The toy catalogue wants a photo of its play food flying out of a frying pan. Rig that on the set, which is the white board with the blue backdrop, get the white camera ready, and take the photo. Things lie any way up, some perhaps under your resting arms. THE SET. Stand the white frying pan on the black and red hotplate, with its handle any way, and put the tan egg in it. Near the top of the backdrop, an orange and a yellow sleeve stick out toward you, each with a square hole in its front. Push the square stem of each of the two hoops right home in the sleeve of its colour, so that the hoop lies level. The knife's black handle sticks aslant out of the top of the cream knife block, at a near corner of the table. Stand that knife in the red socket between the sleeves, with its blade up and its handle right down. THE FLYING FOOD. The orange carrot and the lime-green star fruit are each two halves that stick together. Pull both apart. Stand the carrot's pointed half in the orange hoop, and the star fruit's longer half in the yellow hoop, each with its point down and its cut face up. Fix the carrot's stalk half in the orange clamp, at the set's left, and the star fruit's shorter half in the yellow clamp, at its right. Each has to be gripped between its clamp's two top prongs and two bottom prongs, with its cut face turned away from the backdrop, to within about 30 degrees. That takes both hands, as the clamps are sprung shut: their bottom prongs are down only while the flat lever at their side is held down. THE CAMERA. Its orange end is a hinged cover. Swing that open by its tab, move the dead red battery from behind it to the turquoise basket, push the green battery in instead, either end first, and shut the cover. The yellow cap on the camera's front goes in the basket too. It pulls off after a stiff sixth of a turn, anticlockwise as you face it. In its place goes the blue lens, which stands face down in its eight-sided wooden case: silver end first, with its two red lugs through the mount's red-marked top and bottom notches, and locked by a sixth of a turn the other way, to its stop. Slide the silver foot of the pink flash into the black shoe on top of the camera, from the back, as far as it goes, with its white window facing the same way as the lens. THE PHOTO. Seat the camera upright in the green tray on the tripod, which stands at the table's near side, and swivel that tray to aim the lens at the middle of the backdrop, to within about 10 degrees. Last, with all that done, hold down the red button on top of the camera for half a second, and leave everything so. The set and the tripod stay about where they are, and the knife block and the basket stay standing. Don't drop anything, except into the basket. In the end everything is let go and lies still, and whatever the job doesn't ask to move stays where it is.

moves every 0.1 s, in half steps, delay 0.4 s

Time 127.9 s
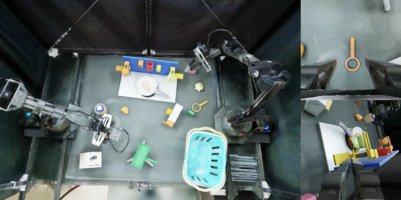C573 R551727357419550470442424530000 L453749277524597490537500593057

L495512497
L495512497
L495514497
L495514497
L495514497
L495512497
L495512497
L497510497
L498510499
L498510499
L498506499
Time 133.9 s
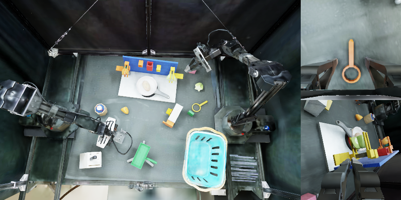C573 R551727357419550470442424530009 L455761276522597491537500593044

R526524458538440496500 L506426499500500498492
R530530447544428495500 L530420536499472496492
R529530445546426494500 L550426574499446494492
R529528445548424494500 L566436615501422496492
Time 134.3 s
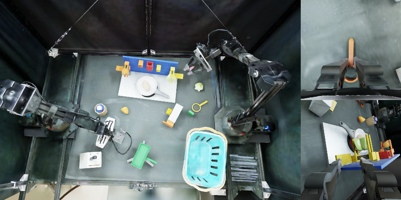C573 R553728355423553466439423518033 L453759276520598492537501593009

R532526446550424493500 L576440635501410496492
R532526446550426493500 L577442641503408495492
R533528444550426493500 L575444642503408497492
R536528446548426494500 L575442640503408497492
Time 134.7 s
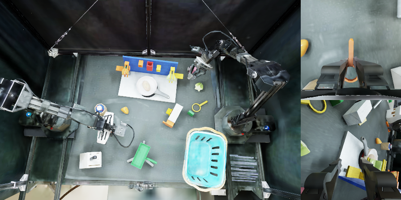C573 R559734346443566452441426469033 L459747286522598497511501599009

R536528446548426494500 L573440642503408497492
R536530447548426492500 L568442636503414497492
R536530447548426492500 L562444629503420497492
R535530450546430493500 L556450614503428497492
